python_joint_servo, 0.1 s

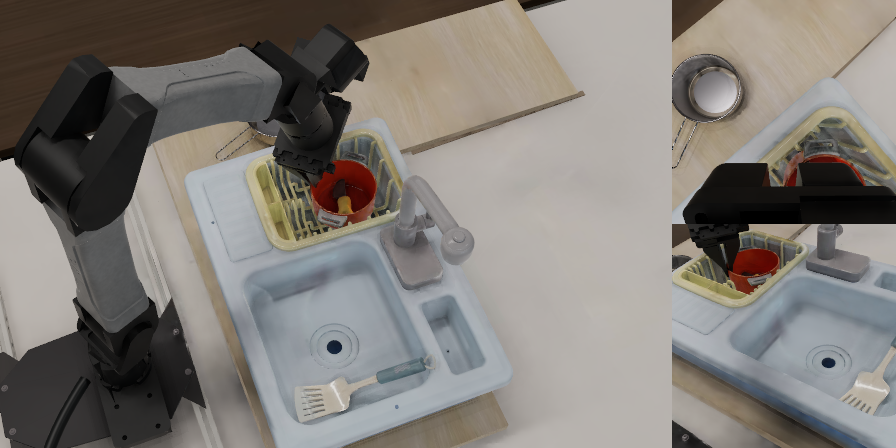R joints 25 95 64 -38 -6 -22, 298 143 77, 27 24 -93, 74 -67 4, 2. Camera 100 -484 1041, 18 49 -85, 94 -35 0
arm.servo_j([0.443, 1.651, 1.109, -0.668, -0.104, -0.384])
arm.gripper.move(0.002)

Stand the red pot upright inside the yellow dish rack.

arm.gripper.move(0.020)
